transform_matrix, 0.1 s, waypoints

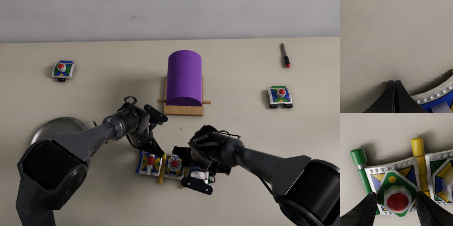R 221 -64 47, 0 0 -100, 37 93 0, 45. L 296 107 17, -1 0 -100, -62 -78 1, 0. Camera 10 -1 872, 43 3 -90, 1 -100 -3
right matrix: -0.929 0.369 -0.001 0.221 0.369 0.929 -0.002 -0.064 0.000 -0.002 -1.000 0.047; gripper: 0.045
left matrix: 0.785 -0.620 -0.008 0.296 -0.620 -0.785 -0.001 0.107 -0.005 0.005 -1.000 0.017; gripper: 0.000

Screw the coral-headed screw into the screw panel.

right matrix: -0.934 0.358 0.003 0.222 0.358 0.934 -0.001 -0.063 -0.003 0.000 -1.000 0.048; gripper: 0.041
left matrix: 0.786 -0.618 -0.004 0.296 -0.618 -0.786 -0.001 0.107 -0.002 0.003 -1.000 0.017
